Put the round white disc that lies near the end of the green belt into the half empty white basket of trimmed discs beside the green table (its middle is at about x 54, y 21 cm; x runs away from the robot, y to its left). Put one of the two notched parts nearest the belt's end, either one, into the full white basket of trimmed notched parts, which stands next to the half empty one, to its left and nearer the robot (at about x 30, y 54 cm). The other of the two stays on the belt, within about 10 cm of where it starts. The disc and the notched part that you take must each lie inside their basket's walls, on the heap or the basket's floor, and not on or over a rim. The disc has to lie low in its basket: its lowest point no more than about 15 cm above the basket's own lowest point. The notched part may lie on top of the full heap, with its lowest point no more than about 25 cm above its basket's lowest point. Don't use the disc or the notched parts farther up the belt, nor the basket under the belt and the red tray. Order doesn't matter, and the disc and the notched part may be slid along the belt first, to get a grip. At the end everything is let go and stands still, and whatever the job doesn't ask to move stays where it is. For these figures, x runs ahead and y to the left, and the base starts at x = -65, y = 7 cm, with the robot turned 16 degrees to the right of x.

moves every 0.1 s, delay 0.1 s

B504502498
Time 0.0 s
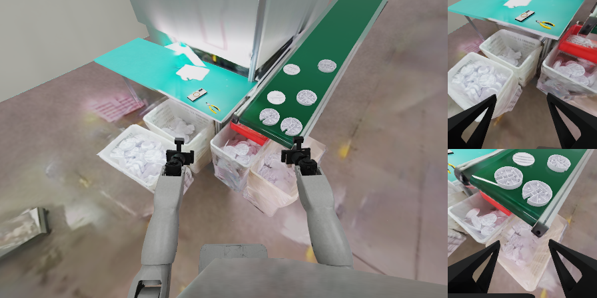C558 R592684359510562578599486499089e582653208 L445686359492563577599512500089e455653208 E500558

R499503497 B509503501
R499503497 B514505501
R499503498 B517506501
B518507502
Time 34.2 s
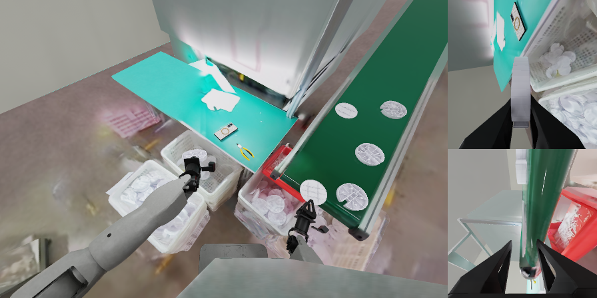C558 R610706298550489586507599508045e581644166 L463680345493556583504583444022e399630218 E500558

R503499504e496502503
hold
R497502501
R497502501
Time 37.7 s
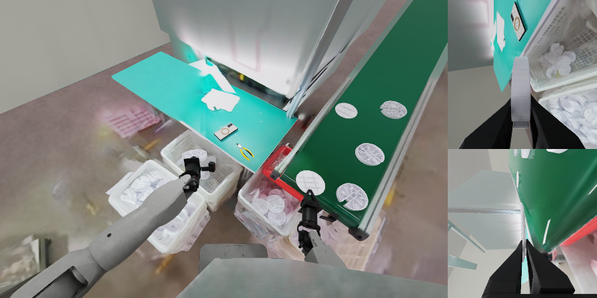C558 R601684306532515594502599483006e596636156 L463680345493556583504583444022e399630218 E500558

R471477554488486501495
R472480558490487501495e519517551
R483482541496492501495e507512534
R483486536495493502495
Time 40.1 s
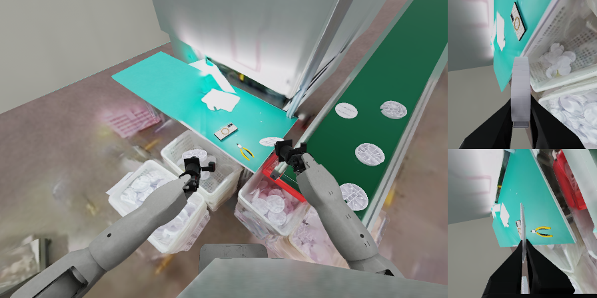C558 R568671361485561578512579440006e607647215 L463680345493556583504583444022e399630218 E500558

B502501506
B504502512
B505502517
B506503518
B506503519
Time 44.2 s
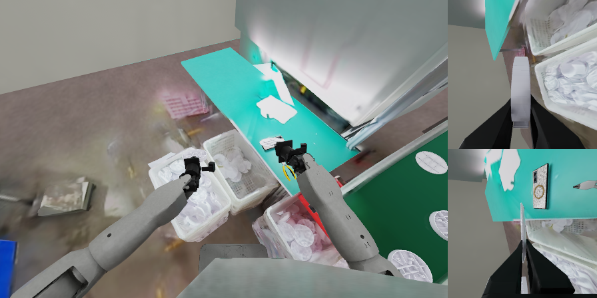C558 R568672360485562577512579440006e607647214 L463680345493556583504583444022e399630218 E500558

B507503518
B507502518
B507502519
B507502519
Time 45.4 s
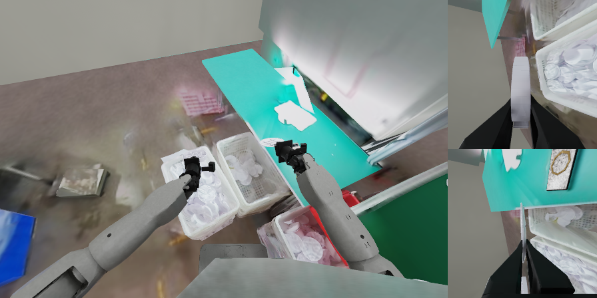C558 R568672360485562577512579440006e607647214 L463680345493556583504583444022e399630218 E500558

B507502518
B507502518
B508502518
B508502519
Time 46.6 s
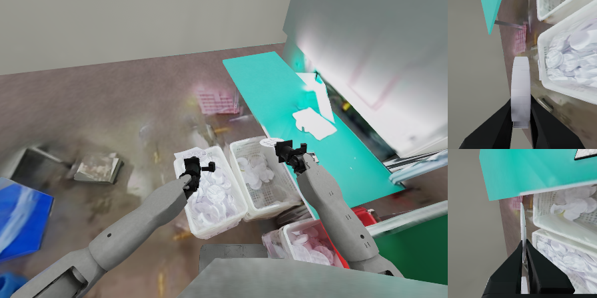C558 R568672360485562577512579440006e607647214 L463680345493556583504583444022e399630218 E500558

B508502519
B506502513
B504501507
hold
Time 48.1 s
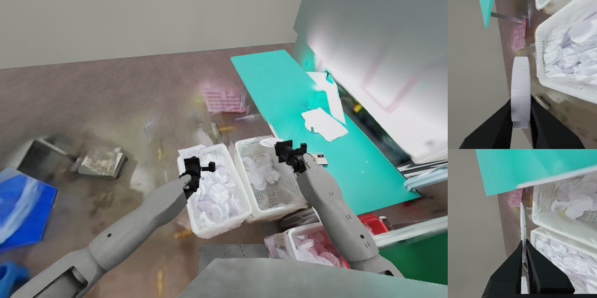C558 R568672360485562577512579440006e607647214 L464680345493556583504583444022e399630218 E500558

R500523500e500523499 L500524500e500523499
R500522500e501523499 L500524500e500523499
R500522500e501523499 L499523500e500522500
R500523500e500522499 L499523500e499522499
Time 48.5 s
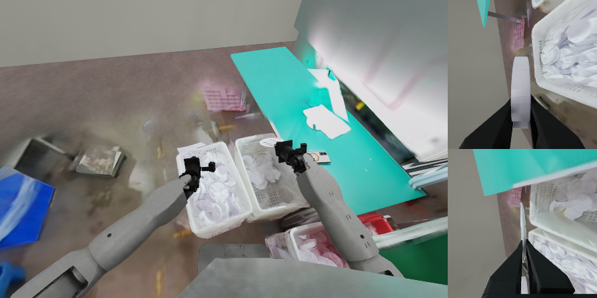C558 R568672360485562577512579440006e607647214 L464680345493556583504583444022e399630218 E500558

R500523500e500522499 L499524500e500522499
R500523500e500523499 L500524500e500522500
R500522500e501523499 L500523500e500523500
R500522500e501523499 L500523500e499523499
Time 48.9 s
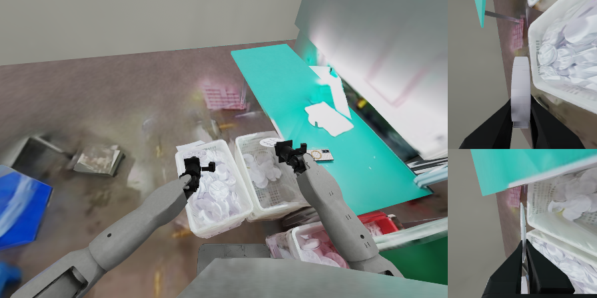C558 R568672360485562577512579440006e607647214 L464680345493556583504583444022e399630218 E500558

R500523500e501523499 L500524499e500523499
R500523500e500523499 L499523500e500522500
R500523500e500523499 L499523500e499522500
R500523500e500522499 L500524500e500522500
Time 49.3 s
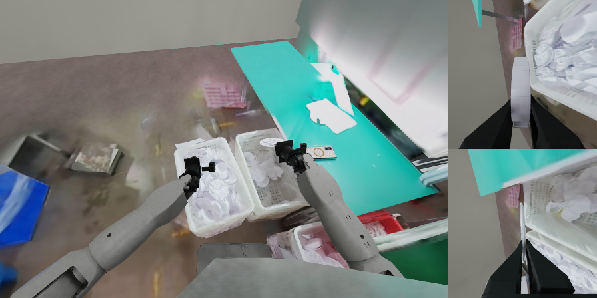C558 R568672360485562577512579440006e607647214 L464680345493556583504583444022e399630218 E500558

R500523499e500522499 L500523500e500523500
R500522500e501523499 L500523500e500523499
R500522500e501523499 L499524500e499523499
R500523500e500523499 L500524499e500522499
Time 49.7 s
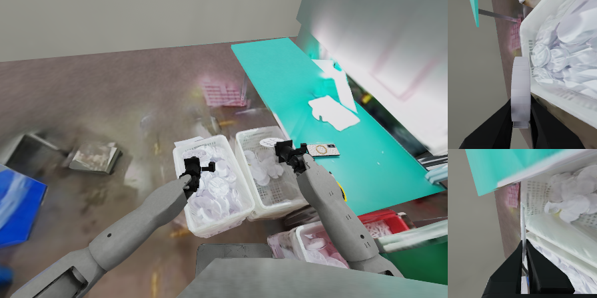C558 R568672360485562577512579440006e607647214 L464680345493556583504583444022e399630218 E500558

R500523500e500523499 L500524499e500522500
R500523500e500522499 L499523500e499522500
R500516500e501517499 L499517500e500516500
R500510500e501511499 L500512500e500511499
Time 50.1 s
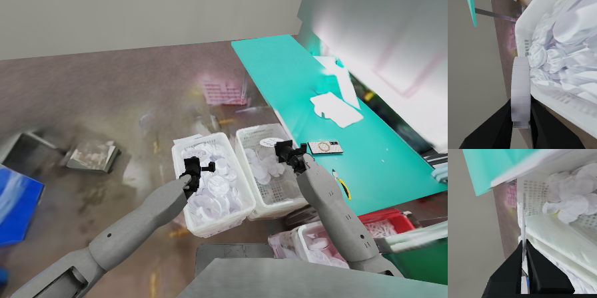C558 R568672360485562577512579440006e607646214 L464680345493556583504583444022e399630218 E500558

R500506500e501506499 L500507500e500506500
R500505500e500506499 L500505500e499506500
R501504500e501507499 L500505500e499506500
R500504500e501507499 L500506500e499507500
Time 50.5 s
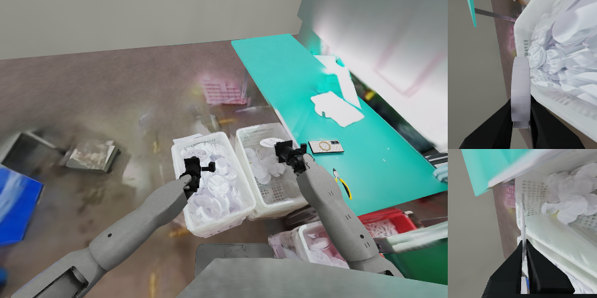C558 R568673360485562577513579439006e607647214 L464680345493556583504583445022e399631218 E500558

R500506500e501507500 L500507500e499507500
R499504500e500505499 L500506499e499505500
R499504500e500505500 L499505499e499505500
R500503500e501506500 L500505500e499505500
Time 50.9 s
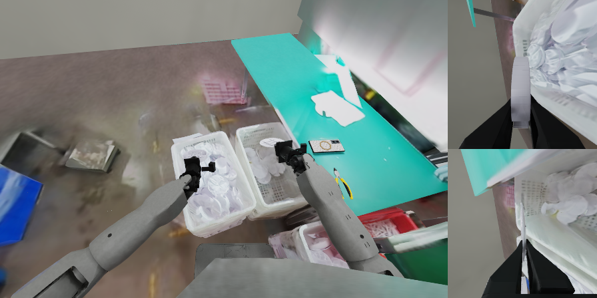C558 R568673360485562577513579440006e607647214 L464680345493556583504583444022e399631218 E500558

R500504500e501507500 L500505500e499506500
R500505500e501507499 L500506500e499506500
R500504500e501505499 L500506499e499505499
R500504500e501505500 L499506500e499505500
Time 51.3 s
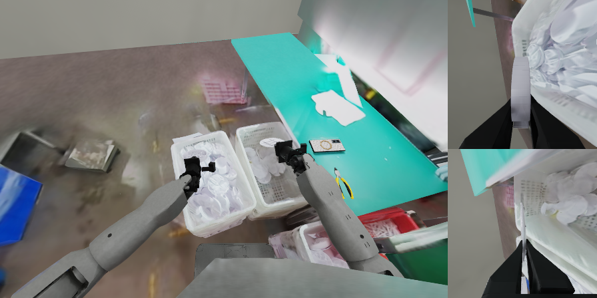C558 R568672360485562577513579440006e607647214 L464680345493556583504583444022e399631218 E500558

R500503500e501505500 L500505499e499505500
Re501505500 L500503500e499505500
Re501505500 L500503500e499504500
Re501505500 L501503499e498504500
Re501505500 L500503499e498504500
L500503500
L500502500
L500502500
L500502500
L500503500
L500503500
L500503500
L500503499
L500502500
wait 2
L500502500
L500502500
R499514501498500500495 L500508499
R498526502496500499495 L500513499500498500490
R496545503493500499495 L500521498500496500490e520517488
R494553506491500498495 L501527497500495500490e527521484
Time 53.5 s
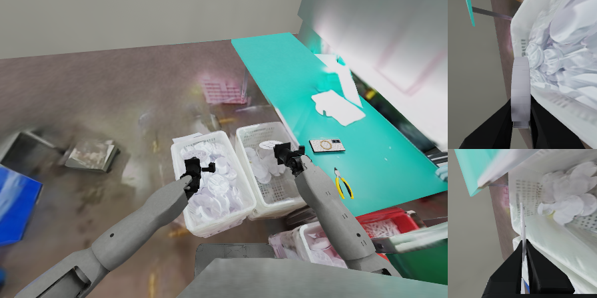C558 R568680360485565575513576436006e606647215 L463683345492555583505583445022e401632217 E500558

R496558507491500498495 L504532494499495499490
R497558507492500498495 L505532494499495499490
R498560505494500499495 L502529496500495500490
R499562503495500499495e475506514 L501529497500495500490e531519486
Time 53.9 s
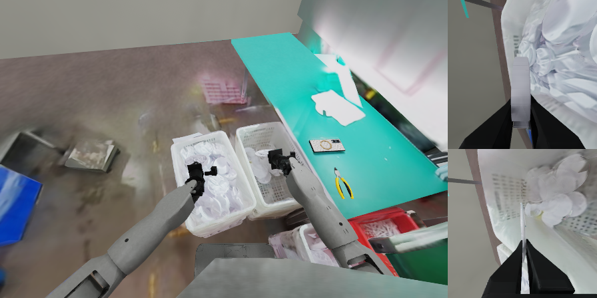C558 R566703362486573567515568428006e600648221 L464694344487556582509583445022e411639212 E500558

R499564501496500499495e473505515 L500526498500495500490e533519485
R496565500496501500495 L503527495499496499490
R497561500496500500495 L507527493499498499490
R499556502497500499495 L501522497500497500490e524511491
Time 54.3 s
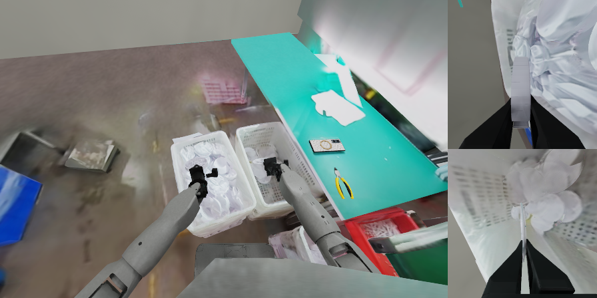C558 R566729362487577563515564425006e591649227 L464703344481555582512584446022e421644209 E500558

R501546503 L500517499e523510491
R500539504498500499495 L502514499
R499530503e481498520 L505514497
R498522504e483498517 L501511499
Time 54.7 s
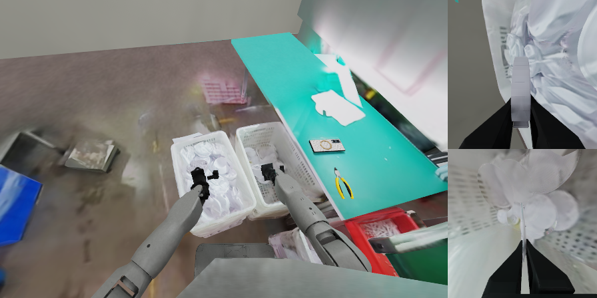C558 R567747361488579560516562423006e585648236 L464709343480555581514583447022e429647206 E500558

R496513503 L499510499e514506494
R497509502 L499508500e515506493
R500504501 L502506498
R501502501 L504504498
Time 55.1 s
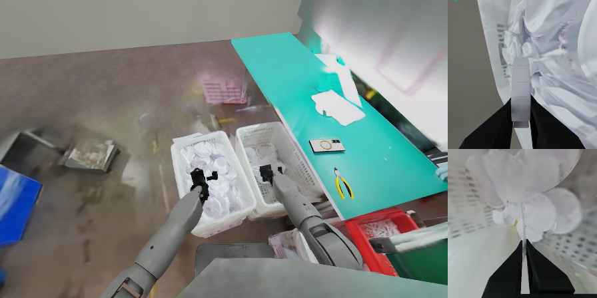C558 R566752362488579560516562423006e580647240 L463712343479555581513584447022e432648205 E500558

R502501501
hold
hold
hold
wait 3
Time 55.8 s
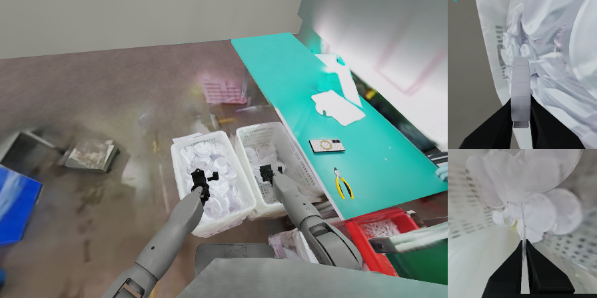C558 R566752362488579561516562423006e580647240 L463712343479555581513584447022e433648204 E500558

hold
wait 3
R500501500500500500540 L500502500500500500540
R500501500500500500540 L500502500500500500540
R500501500500501500540 L500501500500500500539
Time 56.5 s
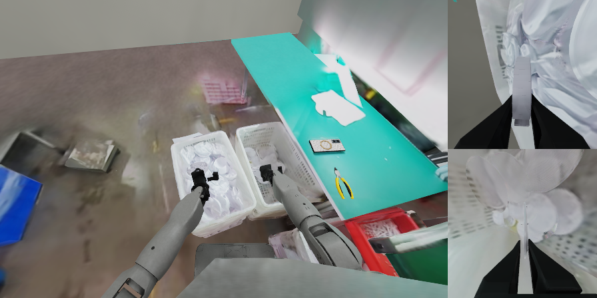C558 R566752363488579561516562423024e580647240 L463712343479555581513584447037e433648204 E500558

R499501500500500500540 L500501500500500500518
R499502500500500500540 L500501500500500500505
R501501500500500500526
R500501500500500500510
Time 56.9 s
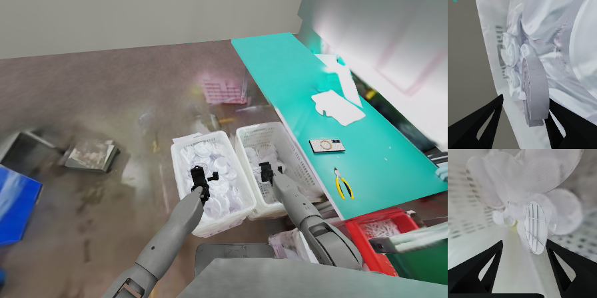C558 R566752363488579561516562423082e580647241 L463712343479555581513584447065e433648204 E500558

hold
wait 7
L501501496
R500502499 L502499493
R502505495497500500500 L503497488e508503484
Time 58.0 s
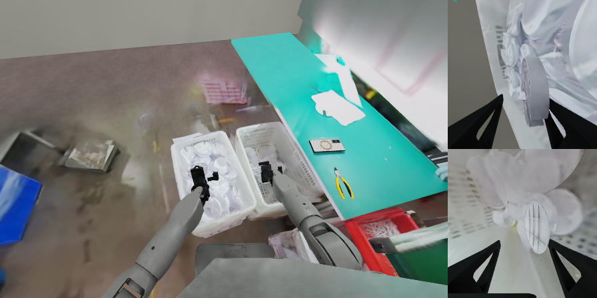C558 R566752363488579561516562423087e580647241 L464712343479555581513584447065e433648204 E500558

R502507491495500499500 L505496483e509503478
R503510486492500498500 L505496478
R503512483489500498500 L510496477
R503511485490501498500 L507489479
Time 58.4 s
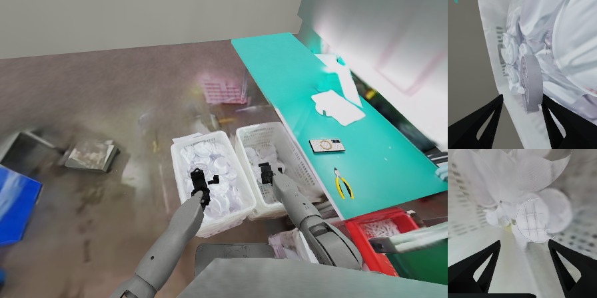C558 R566755359489584553518554418087e580647240 L465710336479555581513584447065e434648197 E500558

R503509488492501499500 L505484481e504499476
R502495491496500500500 L502473484e503499476
R501481493 L502469484
R501464498503500501500 L508462487
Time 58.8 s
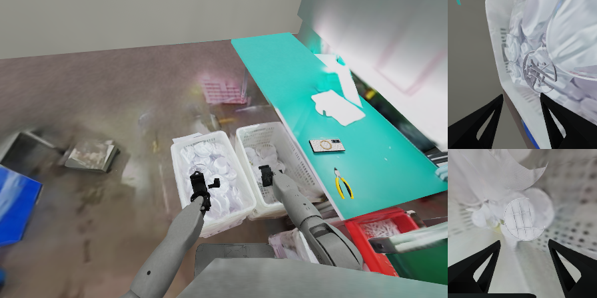C558 R566755354491589545519546413087e581648238 L466702329479555581513583446065e434647189 E500558

R504460496503501500500 L505457489e499498484
R503453501506501501500e510507469 L500454492e503498483
R501447506508501502500e506506472 L500454491
R497442511510500502500 L508467489
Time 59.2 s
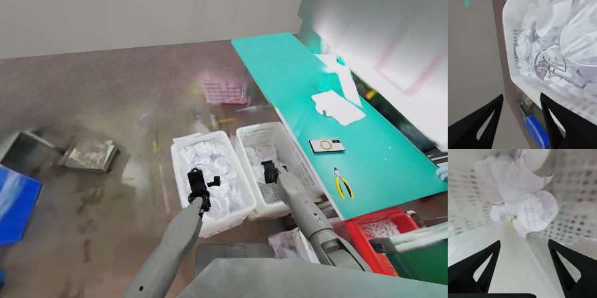C558 R568737355491586551517551416087e587650228 L467684326478555581513584447065e433646184 E500558

R493441512511499503500 L504473492e514502486
R497440514511500503500 L498485497e525504484
R500440514511500502500 L501497497
R501451511509500501500 L508505496
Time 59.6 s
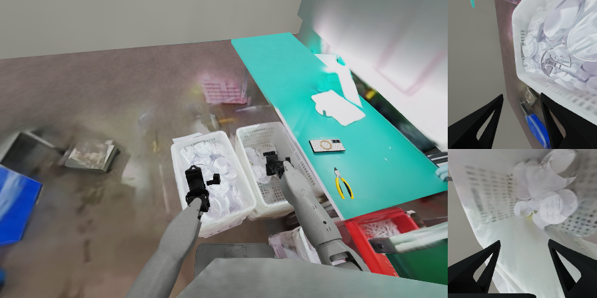C558 R565712360487577563516564425087e589651221 L467674324478554581512584448065e437646180 E500558

R499462508507500502500e497502494 L503503498e520503492
R500482503503501501500e494503496 L498501500e518503493
R499497499 L500502499
R495504497 L506504498
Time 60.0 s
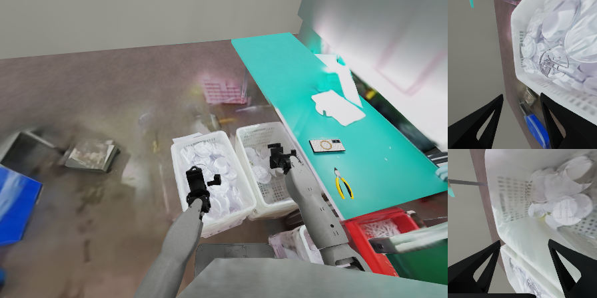C558 R567698364487571570514571431087e590651219 L468675323479554581513584447065e442646177 E500558

R498503498 L501503499
hold
hold
hold
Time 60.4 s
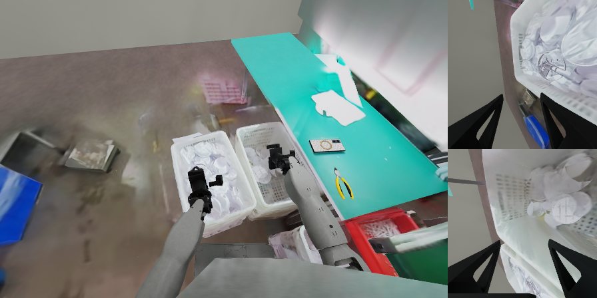C558 R566699363487571569514570430087e589651219 L470675323479555581513584447065e443646177 E500558

hold
hold
hold
hold
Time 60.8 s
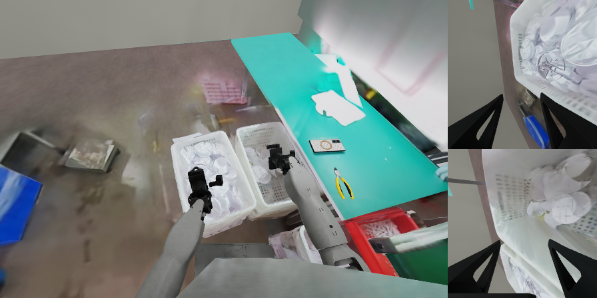C558 R566699363487571569514570430087e589651219 L470675323479555581513584447065e443646177 E500558

hold
hold
hold
hold
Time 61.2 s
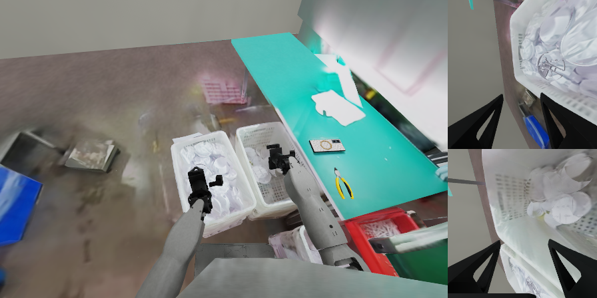C558 R566699363487571569514570430087e589651219 L470675323479555581513584447065e443646177 E500558

hold
hold
hold
hold
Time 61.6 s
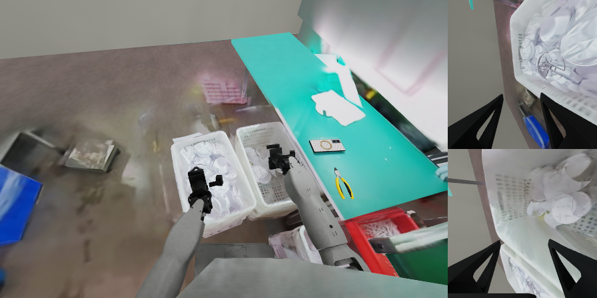C558 R566699363487571569514570430087e589651219 L470675323479555581513584447065e443646177 E500558

done
